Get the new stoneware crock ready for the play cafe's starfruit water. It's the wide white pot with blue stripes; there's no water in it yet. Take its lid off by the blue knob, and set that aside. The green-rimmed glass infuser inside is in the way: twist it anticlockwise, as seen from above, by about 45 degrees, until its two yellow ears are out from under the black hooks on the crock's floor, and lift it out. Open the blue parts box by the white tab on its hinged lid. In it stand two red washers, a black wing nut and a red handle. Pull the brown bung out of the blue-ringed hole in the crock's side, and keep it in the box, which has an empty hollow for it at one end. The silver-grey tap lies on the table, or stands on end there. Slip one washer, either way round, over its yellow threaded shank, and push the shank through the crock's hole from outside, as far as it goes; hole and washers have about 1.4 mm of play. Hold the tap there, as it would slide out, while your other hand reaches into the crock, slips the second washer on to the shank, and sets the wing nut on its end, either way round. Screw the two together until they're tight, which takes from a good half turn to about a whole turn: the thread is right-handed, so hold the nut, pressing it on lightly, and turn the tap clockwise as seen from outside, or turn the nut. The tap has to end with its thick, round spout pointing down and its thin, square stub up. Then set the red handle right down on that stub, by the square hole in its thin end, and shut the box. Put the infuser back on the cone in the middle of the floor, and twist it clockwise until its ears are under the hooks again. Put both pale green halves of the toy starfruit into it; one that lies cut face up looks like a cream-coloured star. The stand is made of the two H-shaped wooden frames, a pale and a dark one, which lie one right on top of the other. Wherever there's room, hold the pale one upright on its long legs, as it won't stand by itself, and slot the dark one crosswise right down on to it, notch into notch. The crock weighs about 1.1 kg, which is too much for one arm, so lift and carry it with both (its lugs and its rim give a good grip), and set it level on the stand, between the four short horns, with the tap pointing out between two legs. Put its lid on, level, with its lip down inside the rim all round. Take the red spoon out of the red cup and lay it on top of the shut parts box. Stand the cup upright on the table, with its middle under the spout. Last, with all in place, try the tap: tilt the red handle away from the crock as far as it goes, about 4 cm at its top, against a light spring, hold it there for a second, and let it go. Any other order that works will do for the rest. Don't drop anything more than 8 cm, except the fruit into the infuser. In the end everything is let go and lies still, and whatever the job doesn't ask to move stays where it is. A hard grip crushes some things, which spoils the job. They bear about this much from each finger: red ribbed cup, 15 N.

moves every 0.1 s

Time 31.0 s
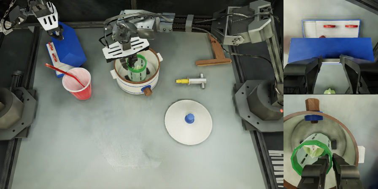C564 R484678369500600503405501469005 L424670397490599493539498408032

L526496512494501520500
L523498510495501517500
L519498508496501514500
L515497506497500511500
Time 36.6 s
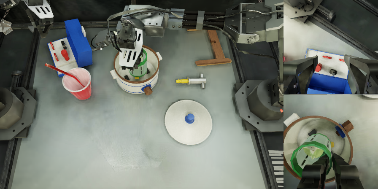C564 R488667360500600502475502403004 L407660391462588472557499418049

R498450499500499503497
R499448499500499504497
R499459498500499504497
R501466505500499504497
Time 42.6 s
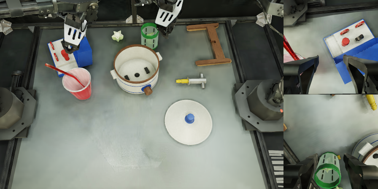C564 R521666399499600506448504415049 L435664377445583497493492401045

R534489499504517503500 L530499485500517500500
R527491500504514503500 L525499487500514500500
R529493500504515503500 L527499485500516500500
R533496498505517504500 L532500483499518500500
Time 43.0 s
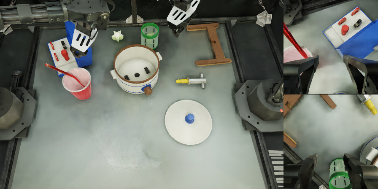C564 R532664399497599510433505426049 L444664373445583506475491404045

R526496500504514503500 L526499486500514500500
R527503500504514503500 L528498483500515500500
R530510499504516503500 L532498482500517499500
R525509500503514502500 L528499485500514499500
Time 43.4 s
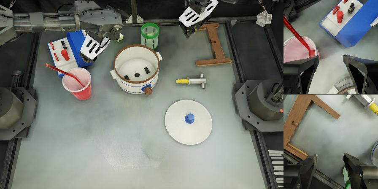C564 R543665399496599515420505440049 L454665368446583515458489410045

R526513500503514502500 L530499482500514499500
R528518499503516502500 L534498481500516499500
R525516500502514502500 L531498484501514498500
R526517500502514502500 L533498480501515498500
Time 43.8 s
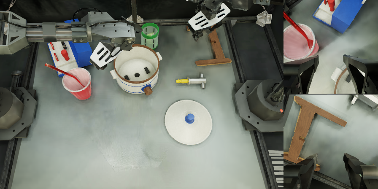C564 R553670399496598518411504455049 L465666363449583523444488418045

R527518499502516502500 L535498480501516497500
R525517500503515502500 L534498481501515497500
R524517500502514502500 L535498479501515497500
R525518500502515502500 L537497479501515496500
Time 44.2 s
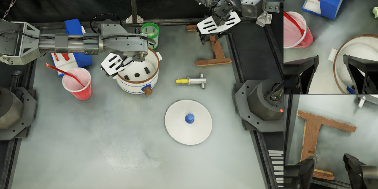C564 R563676398496598520404502472049 L476667358455584531430489429045

R525517500502515502500 L537496478500514496500
R523515501502514502500 L538496477501514495500
R521515500502513502500 L539496477501514495500
R521515500501513501500 L539497477501515494500
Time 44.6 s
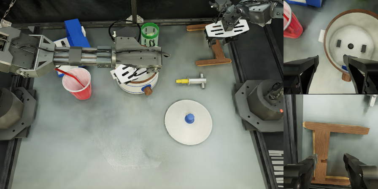C564 R572681398497597523401500489049 L490668352464585538419491442045

R517513500501510501500 L538501478501514494500
R513510501501508501500 L538506480501513493500
R510507501500506500500 L532506482501510494500
R505505501500504500500 L524508486501507495500
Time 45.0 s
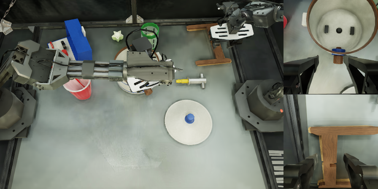C564 R577683398498597524400498498049 L501673346472586543412495453045

R503503501 L518510489501505496500
R501502502 L514510491501504496500
R501502502 L512506492500504496500
R500502502 L511503492500503496500
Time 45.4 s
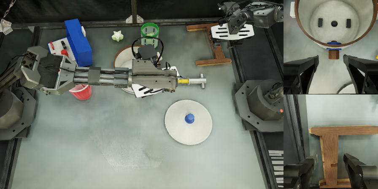C564 R577683398498597524400498498049 L505679345475586544410496456045

R500502501 L509502492501503497500
R500502501 L507500493500502497500
R500502501 L506499492500502497500
L506499493500502497500
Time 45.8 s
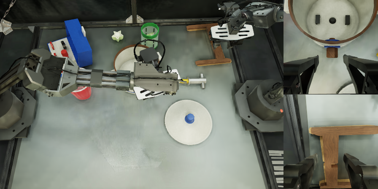C564 R577684399498597524400499499049 L506682345476587544410496457045

L506500493500501497500
L505499493
L504496493501501497500
L504493494501501497500
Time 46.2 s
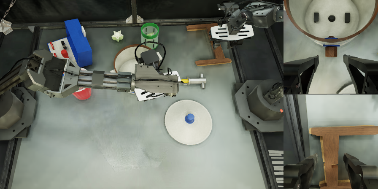C564 R577684399499597524400499499049 L507684345476587544410496457045

L504492494501501497500
L503492494
L503492494
L503492495
L502493498
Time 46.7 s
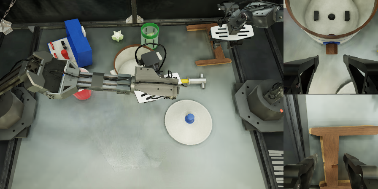C564 R577684399499597524400499499049 L507684343477586545409497458045

L502493500
L502494501
L501494501
L501496501
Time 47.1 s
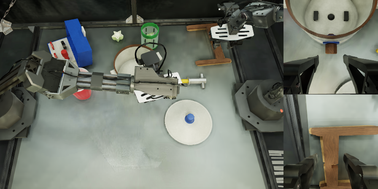C564 R577684399499597524400499499049 L507683343478587545409498458045

L501498501
L500499500
hold
hold
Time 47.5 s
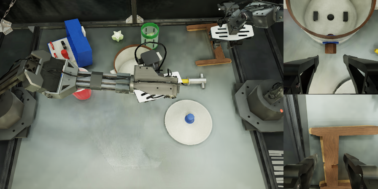C564 R577684399499597524400499499049 L508682343478587545409499458045

hold
hold
R500503501 L499504501
R501506500 L498506502
R501511499 L496512505
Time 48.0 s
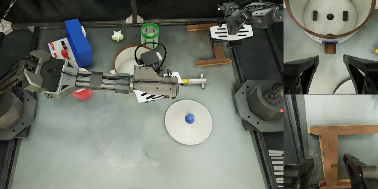C564 R577685399498597525400498499049 L508683343479587545409500458045

R502514498 L495516506
R503514495 L496514507
R504512495 L496512508
R504511495 L496511509
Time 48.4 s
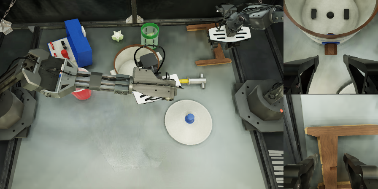C564 R576688400498597525400498499049 L507687344480587545409500459045

R504511495 L495511509
R504511495 L495511508
R505510494 L496508507
R505509494 L497508506
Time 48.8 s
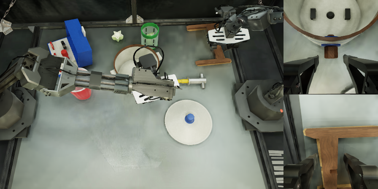C564 R576690400498597525400498499049 L507689345480587545409500459045

R505509494 L496509508
R504508494 L496508507
R504506494 L496505506
R504505494 L497503505
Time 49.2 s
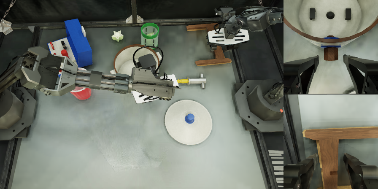C564 R576691400498597525400498499049 L506691346480587545409500459045

R504504494 L497503504
R504504494 L497503504
R503503496 L497503504
R502502498 L498502503
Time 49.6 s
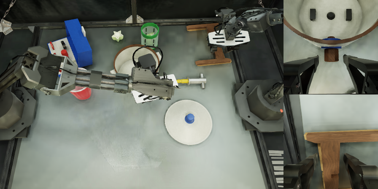C564 R577692399498597524400498499049 L506691347479587545409499459045

R502501499 L499501503
hold
hold
hold
hold
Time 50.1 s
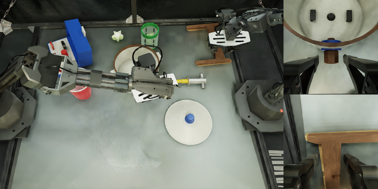C564 R578692399499597524400499499049 L505691347478587545409499458045

R499500500500499500460 L500500499500501501460
R500500500500499499460 L500500499500501501460
R500500500500500499464 L500501500500500501470
R500500500500500500467 L500501499500500501474
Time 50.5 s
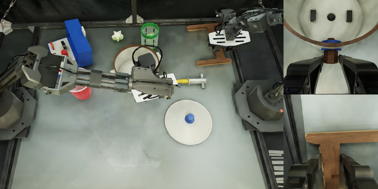C564 R578692399499597524400499499034 L505691347478587545409499458027

R499500500500500500467 L500501500500500500474
R500500499499500500467 L501502500500501500474
hold
hold
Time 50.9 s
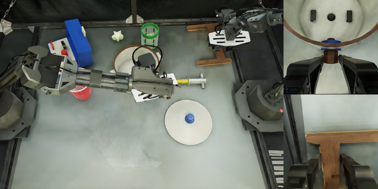C564 R578692399499597524400499499034 L505691347478587545409498458027

hold
hold
hold
hold
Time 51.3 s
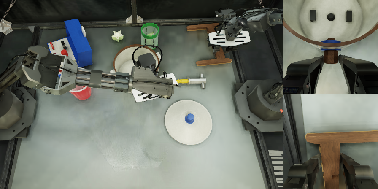C564 R578692399499597524400499499034 L505691347478587545409499458027

hold
L500501498
L501501497
L502501494
L504500491
L505500488
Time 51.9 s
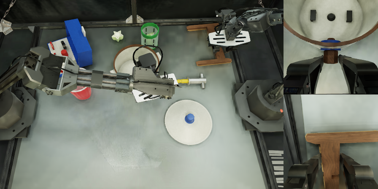C564 R578692398499597524400499499034 L506691347477586545410498457027

L506500485
L507500481
L507500479
L506499483
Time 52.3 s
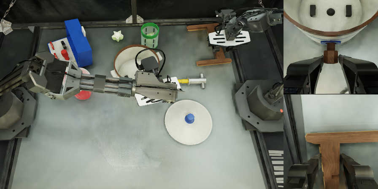C564 R578692398499597524400499499034 L508691344477586545409498458027

L504499485
L504499487
L503500487
L503500488
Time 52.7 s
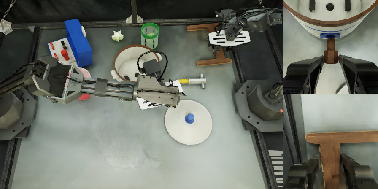C564 R578692398499597524400499499034 L509691341478586545409499459027

L503500488
L503500489
L502500490
L500500492
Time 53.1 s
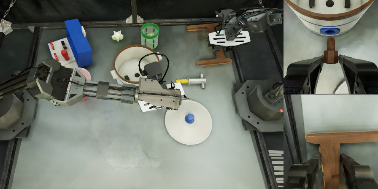C564 R578692398499597524400499499034 L510691339478586545409499459027

L500499494
L500499495
L499500495
L500500495
L500499495
L500499497
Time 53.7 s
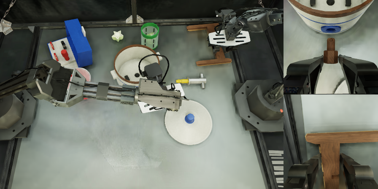C564 R578692398499597524400499499034 L510691338478587545409499459027

hold
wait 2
L497492499499502501490
L494485499498503502490
L488467498496508504490
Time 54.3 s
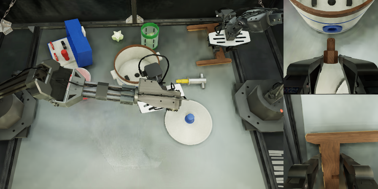C564 R578692398499597524400499499034 L509689337477587544408496461027

L484452497494511505490
L480440498493513505490
L478436499492514505490
L476435501492514504490
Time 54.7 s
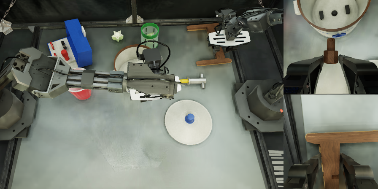C564 R578692398499597524400499499034 L503670335479589540403487477027

L475435503492514504490
L474439506491514503490
L473443509491514502490
L473456512491514503490
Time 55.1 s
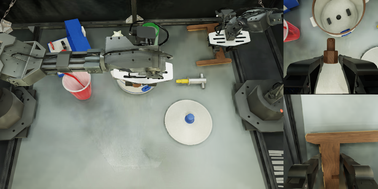C564 R578692398499597524400499499034 L494650334483593534402483498027

L472468512492515505490
L470483512491516507490
L468492513491516507490
L466497515490516507490
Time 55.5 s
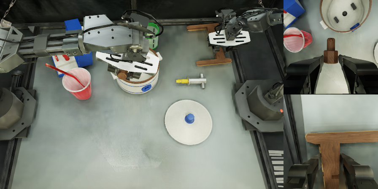C564 R578692398499597524400499499034 L484644336482595527405476521027

L465500517490516506490
L464500518489517505490
L463501518488517504490
L462502518488517503490
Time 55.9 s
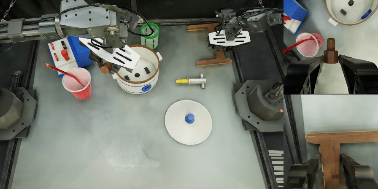C564 R578692398499597524400499499034 L471643339482597518415476546027

L460502518488516501490
L460503518488515499490
L459503518488514498490
L471504513491509499490
